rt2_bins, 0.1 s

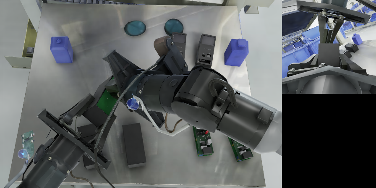R 233 63 205, 38 57 -73, 49 54 68, 0. L 200 96 178, 84 -54 -1, -46 -71 -53, 40. Camera -4 20 712, 41 -1 -91, 1 -100 2

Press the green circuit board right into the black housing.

0 128 125 130 127 129 128 255 128 128 128 128 128 128 255
